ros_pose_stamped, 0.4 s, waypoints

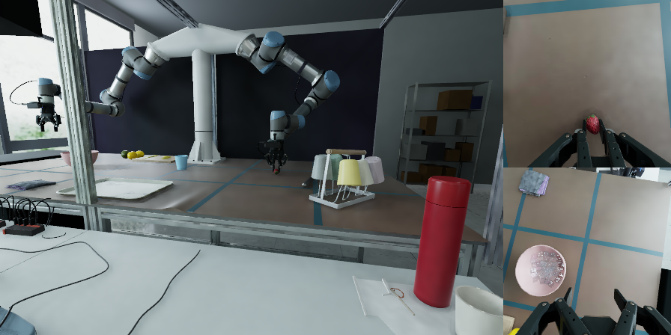R 449 -849 224, 7 3 -100, 15 -99 -2, 87. L 346 589 25, 0 0 -100, -13 -99 0, 28. Camera 1677 753 282, -96 -22 -18, -22 97 0
right_pose: {position: {x: 0.4495, y: -0.8489, z: 0.2242}, orientation: {x: -0.997, y: -0.073, z: -0.037, w: 0.011}}
right_gripper: {position: 0.0870}
left_pose: {position: {x: 0.3461, y: 0.5893, z: 0.0249}, orientation: {x: 0.998, y: -0.067, z: 0.000, w: 0.001}}
left_gripper: {position: 0.0281}

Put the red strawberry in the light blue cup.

left_pose: {position: {x: 0.3463, y: 0.5860, z: 0.0530}, orientation: {x: 0.998, y: -0.067, z: -0.001, w: 0.001}}
left_gripper: {position: 0.0000}
